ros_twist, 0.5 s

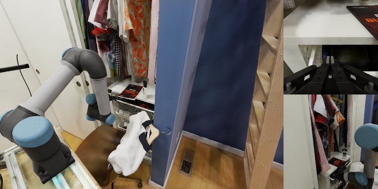R 578 302 -58, 83 23 -50, 27 -96 1, 1. Camera 24 -549 636, 60 57 -56, 68 -73 -1

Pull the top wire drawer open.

twist: {linear: {x: -0.034, y: -0.010, z: 0.000}, angular: {x: 0.00, y: 0.00, z: 0.00}}
gripper: {position: 0.000}
